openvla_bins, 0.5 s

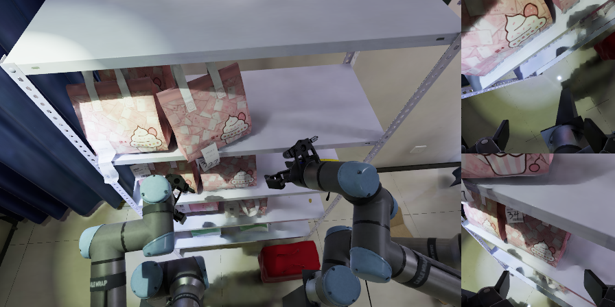R 146 56 818, -43 1 90, 80 -45 39, 88. L -227 216 922, -12 41 90, 87 49 -11, 88. Camera 2126, -4 -55 -83

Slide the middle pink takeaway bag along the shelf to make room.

107 124 118 136 130 132 255 128 128 128 128 128 128 255
